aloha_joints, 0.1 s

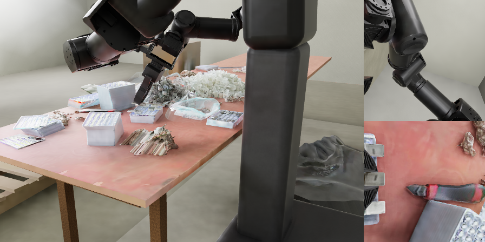R joints -27 -14 42 -87 -61 59 -40, 469 -21 64, 45 18 -87, 32 -95 -2, 17. L joints -34 37 -54 -76 56 -1 -88, 340 36 303, -43 -89 15, -85 46 27, 34. Camera -284 979 391, 47 -82 -31, -87 -50 0
[-0.589, 0.644, -0.934, -1.334, 0.980, -0.022, -1.534, 0.36, -0.467, -0.241, 0.728, -1.512, -1.071, 1.028, -0.700, 0.18]

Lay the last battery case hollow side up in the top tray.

[-0.589, 0.644, -0.934, -1.334, 0.980, -0.022, -1.534, 0.36, -0.474, -0.227, 0.743, -1.482, -1.052, 1.016, -0.700, 0.12]
